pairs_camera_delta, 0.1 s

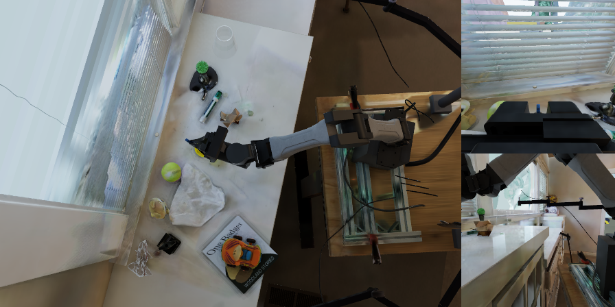R -116 -31 1318, -92 -32 23, 36 -91 19, 6. Camera 1380, -1 -17 -99

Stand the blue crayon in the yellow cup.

position x=+6 y=+5 z=+29 rotation rx=+0.5 ry=+3.2 rz=-0.6 grip=-6
